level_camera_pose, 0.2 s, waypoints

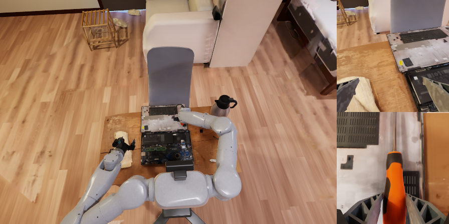R 84 1258 644, -2 94 34, 100 0 6, 27. L -294 1120 432, 14 57 81, 98 0 -18, 83. Camera 1285, -2 87 50, 100 2 0
R521815411498594534600500506027 L426780358514557581598500482083

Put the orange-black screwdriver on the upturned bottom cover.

R521816411498594534600500506044
